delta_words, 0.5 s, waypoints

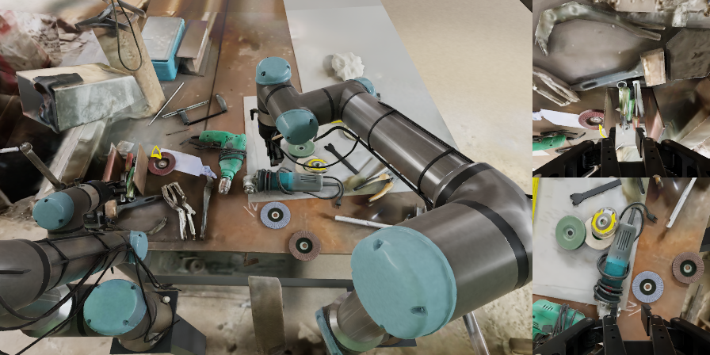R 9 743 561, 0 100 0, 25 0 -97, 35. L -486 841 536, -1 72 70, -100 -1 -1, 30. Camera 969, -1 83 55, 100 1 0

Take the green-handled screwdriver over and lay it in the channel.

R right 0 open 1 L right 1 up 8 near 5 close 1
